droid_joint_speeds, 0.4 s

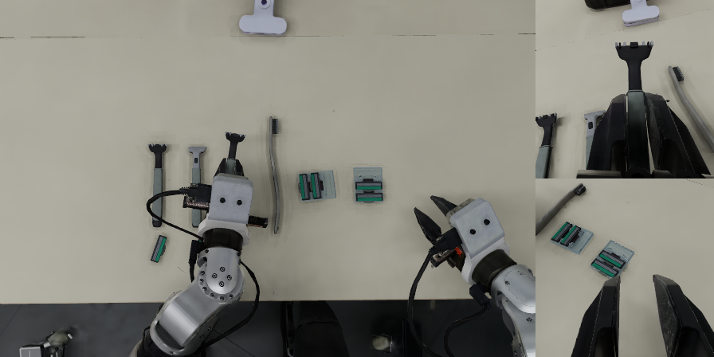R joints 22 -65 -19 -22 51 23 29, 258 -241 94, 71 46 -54, 54 -84 -1, 24. L joints -18 -2 -33 -27 -10 56 39, 324 21 77, 92 -8 -37, -14 -98 -14, 13. Camera 159 -31 852, 19 0 -98, -2 -100 0

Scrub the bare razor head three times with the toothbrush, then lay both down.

[0.00, -0.01, 0.00, 0.02, 0.00, -0.01, 0.02, 0.71, -0.06, -0.04, 0.05, 0.10, -0.26, -0.03, 0.26, 1.00]
